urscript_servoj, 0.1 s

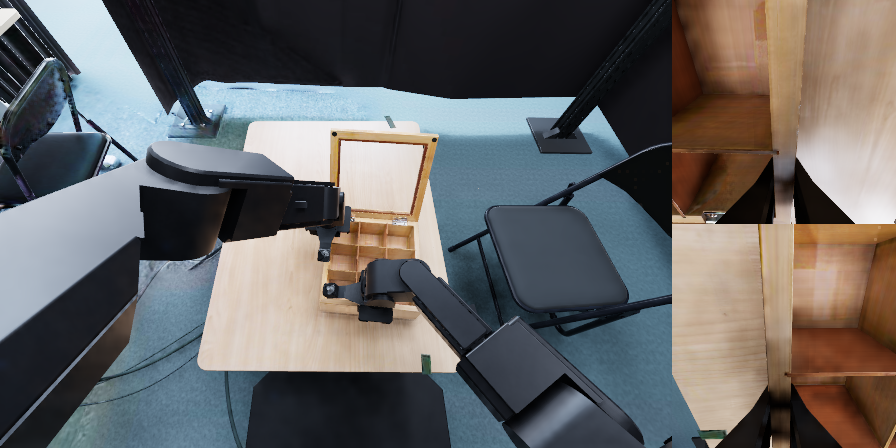R joints -10 6 36 -73 5 51 68, 394 -43 60, 1 3 -100, 100 -8 0, 12. L joints 54 -2 -113 42 -65 -33 32, 581 53 63, 10 -2 -99, 7 100 -2, 12. Torso joints 40. Base. Camera 219 27 735, 50 1 -87, 1 -100 -1
servoj([-0.1739, 0.1044, 0.6223, -1.2711, 0.0895, 0.8962, 1.1886]) # right
rq_move(224) # right
servoj([0.9496, -0.0374, -1.9729, 0.7350, -1.1261, -0.5723, 0.5519]) # left
rq_move(225) # left
set_torso([0.040])
set_base([0.000, 0.000, 0.0000])

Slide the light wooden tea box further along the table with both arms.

servoj([-0.1735, 0.1045, 0.6221, -1.2699, 0.0895, 0.8958, 1.1834]) # right
rq_move(232) # right
servoj([0.9493, -0.0370, -1.9730, 0.7350, -1.1263, -0.5740, 0.5519]) # left
rq_move(235) # left
set_base([0.000, 0.010, -0.0013])
